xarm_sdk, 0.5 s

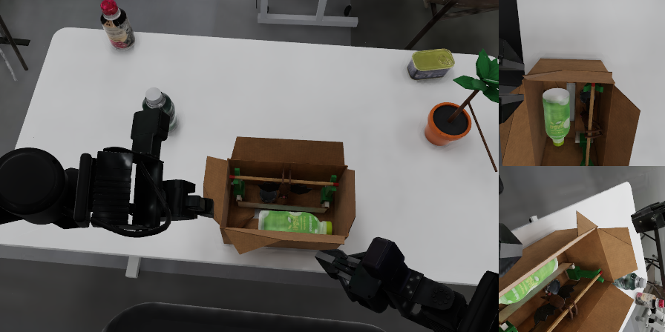R 292 -109 164, 34 73 -59, 91 -42 1, 0. L 336 118 211, 20 -39 -90, 7 -91 41, 26. Camera 140 4 896, 39 6 -92, 15 -99 0
right.set_servo_cartesian([292.0, -108.5, 163.9, 179.4, -53.6, 65.6])
right.set_gripper_position(0)
left.set_servo_cartesian([335.7, 117.8, 210.8, 155.5, -9.0, 8.3])
left.set_gripper_position(206)

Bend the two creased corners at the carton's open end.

right.set_servo_cartesian([292.0, -108.5, 163.9, 179.4, -53.4, 65.6])
right.set_gripper_position(4)
left.set_servo_cartesian([355.1, 116.3, 183.7, 155.1, -4.0, 17.7])
left.set_gripper_position(11)
